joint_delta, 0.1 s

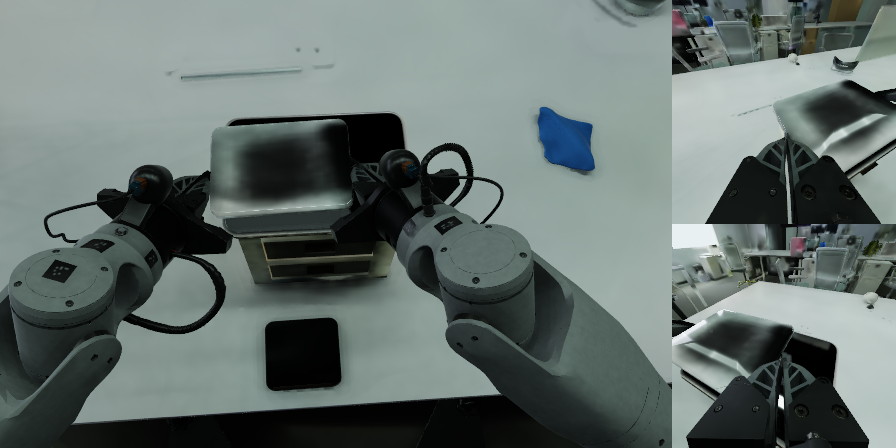R joints -54 -53 46 -113 73 47 -38, 544 -44 251, 77 36 -54, 41 -91 -1, 0. L joints 62 -39 -55 -114 -73 44 26, 540 136 245, 77 -33 -55, -39 -92 0, 0. Camera 216 10 879, 38 -4 -93, -5 -100 2

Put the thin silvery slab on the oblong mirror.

R509550479514493461578500 L473429540524516501512500
